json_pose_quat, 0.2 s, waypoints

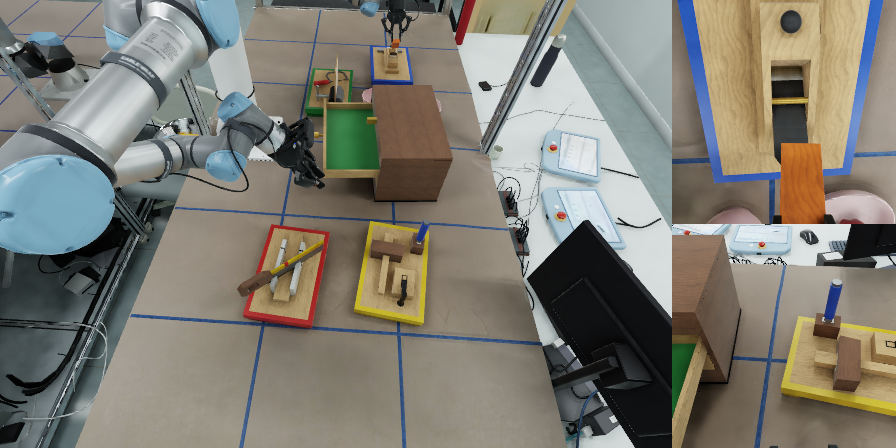R 344 -472 276, 62 4 -79, 7 -100 0, 37. L 615 484 194, 9 -45 -89, 100 2 9, 32. Camera 415 -1131 1006, -2 57 -82, 100 5 1
{"right": {"position": [0.344, -0.472, 0.276], "rotation": [0.011, -0.945, -0.032, -0.326], "gripper": 0.037}, "left": {"position": [0.615, 0.484, 0.194], "rotation": [0.196, 0.688, 0.687, -0.129], "gripper": 0.032}}

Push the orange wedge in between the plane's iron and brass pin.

{"right": {"position": [0.344, -0.471, 0.276], "gripper": 0.036}, "left": {"position": [0.613, 0.484, 0.177], "rotation": [0.209, 0.690, 0.684, -0.116], "gripper": 0.000}}
